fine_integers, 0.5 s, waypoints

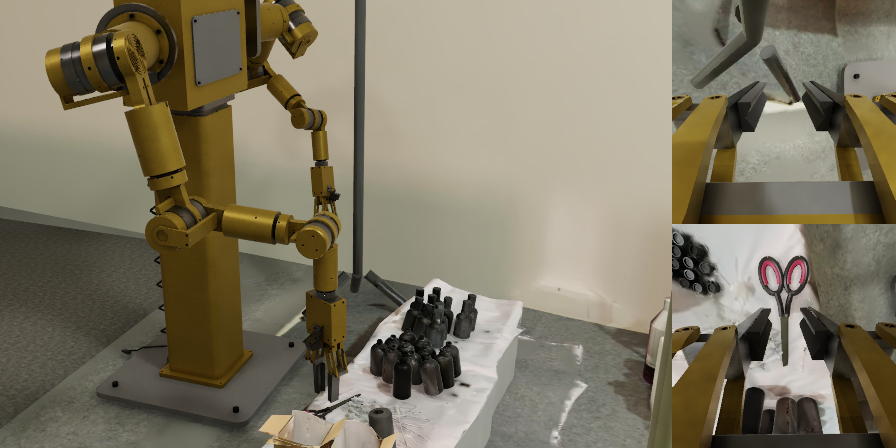R 419 -317 53, 0 0 -100, -87 49 0, 31. L 124 491 74, 18 -27 -94, -12 -96 26, 39. Camera 926 -1684 966, -31 89 -34, 94 34 0
41860,-31714,5271,-15854,27083,-6,3093,12352,49111,7352,28553,-1346,2837,3929

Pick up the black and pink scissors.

41756,-31651,1231,-15917,26989,1,3076,12352,49111,7352,28553,-1346,2837,3933
